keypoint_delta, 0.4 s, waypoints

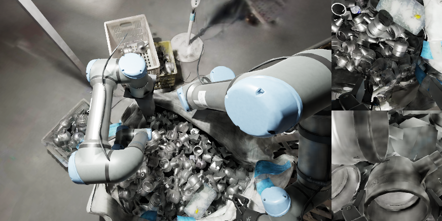R -211 1219 -11, 20 97 -17, -98 19 -5, 81. L 272 814 -220, -43 90 6, -15 0 -99, 88. Camera 1542, 0 96 28, 100 0 0

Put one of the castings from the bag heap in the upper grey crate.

R501478513460507497540492501 L500500500500500505499500496
